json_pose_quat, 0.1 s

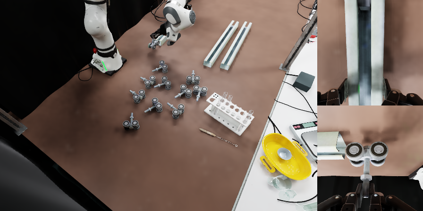R 153 -241 118, -82 0 -58, 0 -100 1, 12. L 138 215 28, 1 0 -100, -100 -2 -1, 57. Camera 843 -1145 870, -36 46 -81, 84 54 -7
{"right": {"position": [0.153, -0.241, 0.118], "rotation": [0.002, 0.888, -0.003, -0.459], "gripper": 0.012}, "left": {"position": [0.138, 0.215, 0.028], "rotation": [0.004, -0.713, 0.701, -0.002], "gripper": 0.057}}

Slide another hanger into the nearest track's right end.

{"right": {"position": [0.149, -0.240, 0.099], "rotation": [0.006, 0.887, 0.008, -0.462], "gripper": 0.000}, "left": {"gripper": 0.030}}
